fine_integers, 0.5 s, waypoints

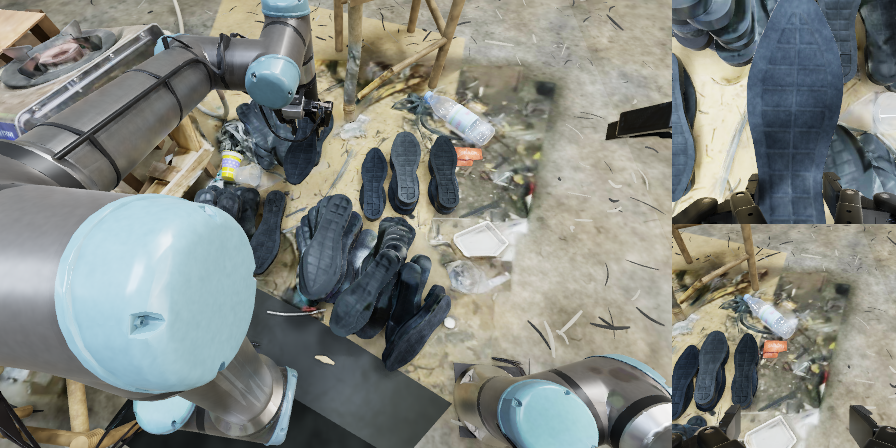R 373 -373 438, 53 0 -85, 0 -100 0, 88. L 587 139 177, 3 2 -100, 5 100 2, 56. Camera 77 11 762, 40 6 -91, 7 -100 -3
37282,-37328,43806,30206,-48,8623,8759,58737,13903,17657,764,31158,276,5559

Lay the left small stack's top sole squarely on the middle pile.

37282,-37329,43809,30206,-49,8624,8760,45138,22157,8226,904,30593,1213,3992
